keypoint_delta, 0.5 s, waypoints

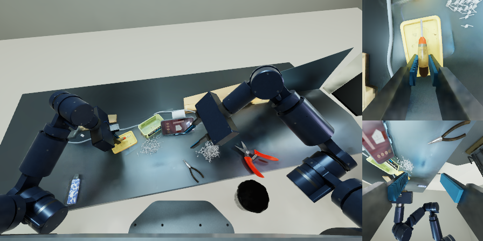R 35 556 281, -61 76 -21, 33 0 -94, 57. L -282 684 337, 19 98 8, 39 0 -92, 17. Base. Head 0 57. Camera 720, 0 84 54, 100 0 0

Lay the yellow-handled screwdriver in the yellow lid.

R500499501502501494499500503 L503516501503500485493500511 B500500500
